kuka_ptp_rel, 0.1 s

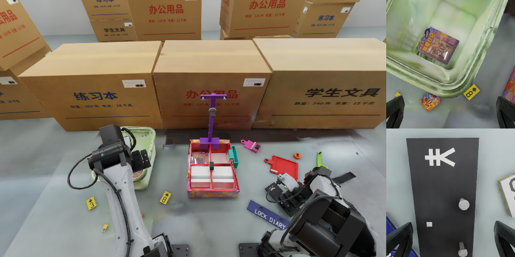R joints -45 85 49 -50 -10 -75, 196 -354 45, 18 7 -98, 50 -86 2, 89. L joints 24 73 89 -79 0 2, 248 312 276, 41 17 -89, 38 -92 0, 98. Camera -71 69 822, 68 1 -73, -1 -100 -2

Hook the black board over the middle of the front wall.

R: PTP_REL {A1 0.04, A2 0.48, A3 -0.32, A4 0.68, A5 -0.01, A6 0.10}
R: GRIP(88.7)
L: GRIP(98.2)
